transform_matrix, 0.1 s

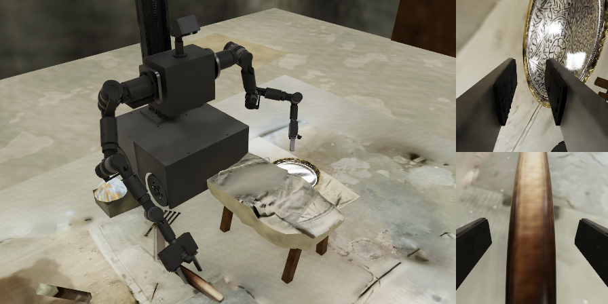R 589 -423 47, 61 10 -78, 16 -99 0, 75. L 268 587 71, 42 -45 -79, 53 -58 61, 24. Camera 1510 -1046 1425, -62 55 -56, 67 75 0
right matrix: 0.773 0.159 0.615 0.589 0.126 -0.987 0.098 -0.423 0.622 0.001 -0.783 0.047; gripper: 0.075
left matrix: 0.737 0.532 0.417 0.268 0.676 -0.585 -0.449 0.587 0.005 0.612 -0.791 0.071; gripper: 0.024

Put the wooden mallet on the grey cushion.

right matrix: 0.775 0.155 0.612 0.589 0.120 -0.988 0.099 -0.421 0.620 -0.003 -0.784 0.042; gripper: 0.074
left matrix: 0.738 0.531 0.417 0.268 0.675 -0.585 -0.449 0.587 0.005 0.612 -0.790 0.071
